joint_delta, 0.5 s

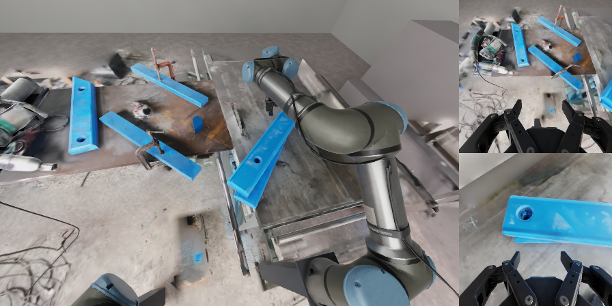R joints -80 -147 -41 -98 76 141, 790 -438 77, -25 -30 -92, -77 63 0, 88. L joints -49 -55 -110 -86 71 37, 379 413 422, 47 -6 -88, 0 -100 6, 88. Camera 151 8 705, 52 -18 -84, -19 -98 9

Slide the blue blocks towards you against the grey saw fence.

R502480493507485508500 L467498488506499471500
